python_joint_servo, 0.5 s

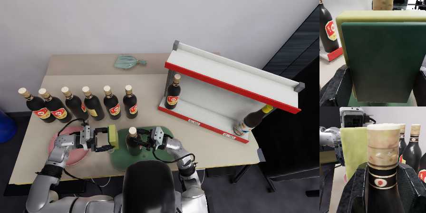R joints -30 -14 10 -32 34 39 37, 251 55 213, 25 95 18, 97 -25 -1, 27. L joints -20 81 -14 -2 -74 -3 -72, 243 129 196, 12 -99 -8, -99 -12 1, 57. Camera 12 15 855, 49 -10 -87, -5 -100 8
right.servo_j([-0.527, -0.249, 0.172, -0.559, 0.597, 0.681, 0.653])
right.gripper.move(0.027)
left.servo_j([-0.351, 1.407, -0.238, -0.037, -1.295, -0.058, -1.265])
left.gripper.move(0.057)

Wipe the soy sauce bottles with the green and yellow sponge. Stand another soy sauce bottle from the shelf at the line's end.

right.servo_j([-0.520, -0.256, 0.177, -0.549, 0.594, 0.685, 0.654])
right.gripper.move(0.000)
left.servo_j([-0.434, 1.298, -0.276, -0.128, -1.308, -0.021, -1.133])
left.gripper.move(0.016)
